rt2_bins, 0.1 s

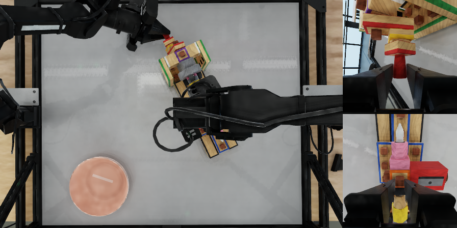R -5 -109 142, -2 0 -100, -42 91 1, 13. L 232 13 83, -14 -89 -43, -20 45 -87, 18. Camera -5 -6 716, 1 1 -100, -1 -100 -1

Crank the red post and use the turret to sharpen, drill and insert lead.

0 128 128 128 128 128 128 255 130 123 128 128 128 128 255
